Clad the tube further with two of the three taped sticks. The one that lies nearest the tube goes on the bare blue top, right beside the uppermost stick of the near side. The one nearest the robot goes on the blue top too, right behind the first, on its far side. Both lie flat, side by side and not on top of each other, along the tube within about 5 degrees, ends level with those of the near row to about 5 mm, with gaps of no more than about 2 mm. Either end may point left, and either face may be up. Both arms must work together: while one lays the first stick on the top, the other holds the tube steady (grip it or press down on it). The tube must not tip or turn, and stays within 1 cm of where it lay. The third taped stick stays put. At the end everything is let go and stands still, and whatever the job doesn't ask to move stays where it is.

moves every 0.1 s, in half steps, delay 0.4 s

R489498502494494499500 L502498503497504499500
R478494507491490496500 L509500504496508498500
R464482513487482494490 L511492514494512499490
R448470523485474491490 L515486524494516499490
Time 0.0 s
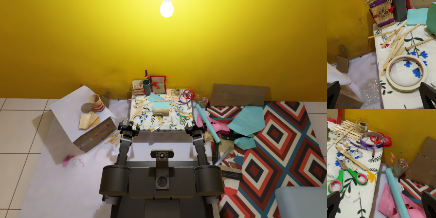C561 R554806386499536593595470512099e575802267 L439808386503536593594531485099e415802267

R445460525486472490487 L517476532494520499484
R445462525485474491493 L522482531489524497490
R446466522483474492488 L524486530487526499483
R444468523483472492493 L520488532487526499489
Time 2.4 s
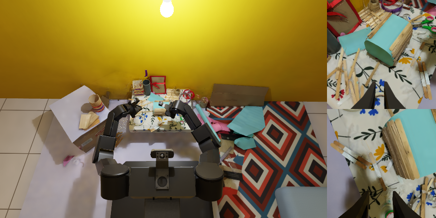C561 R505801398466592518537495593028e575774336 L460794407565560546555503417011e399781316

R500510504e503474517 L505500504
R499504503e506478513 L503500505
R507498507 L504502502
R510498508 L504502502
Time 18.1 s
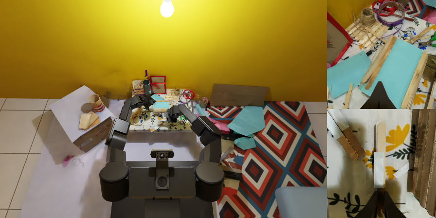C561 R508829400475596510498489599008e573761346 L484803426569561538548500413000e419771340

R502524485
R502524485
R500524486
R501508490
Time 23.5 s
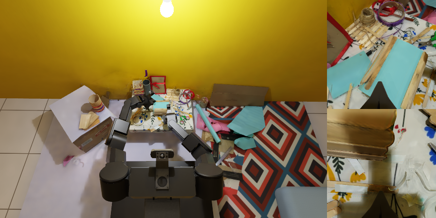C561 R511830400500595532599496511000e563784330 L484803426569561538548500413000e419771340

R497514502
R491514501e494496506
R490510499e495496508
R495508496
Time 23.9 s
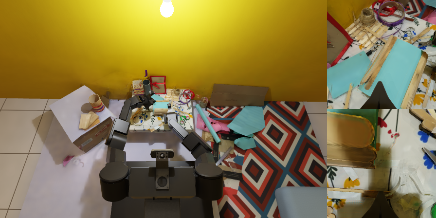C561 R512831402501595532599495510000e563784330 L484803426569561538548500413000e419771340

R496508493
R494508494
R494508494
R496508493
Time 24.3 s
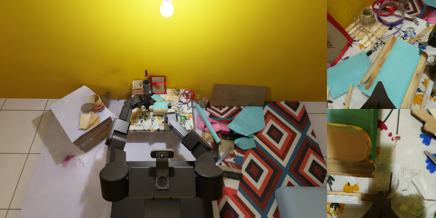C561 R512832403500594533599496510000e563783331 L484803426569561538548500413000e419771340

R498508494
R497506495
R498504497
R498504497
R498504497
R499504498
R499504498
hold
R499502498
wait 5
R499502498500500500518
R499502498500500500518
R501502497499500498516
R505504497
R504502500
R504502500
R504502500
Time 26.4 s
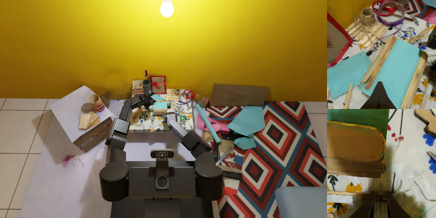C561 R511832403500594533599496510016e563783332 L484803426569561538548500413000e419771340

R504502500
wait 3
R497502495 L499500491
R493502493 L500500481
R486502490 L501502457
R484502486 L499506439
R484496489 L494506430
R485490491 L490500435
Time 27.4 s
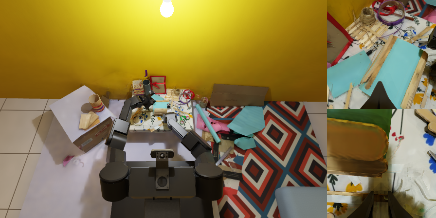C561 R511832402501594533599495510017e563783332 L484803426568562538548501412000e418772339

R486482492 L493496436
R485474495 L496500434
R489472502508508505500e504492510 L497514436501500502500
R491472508512520504500e494494509 L495522439
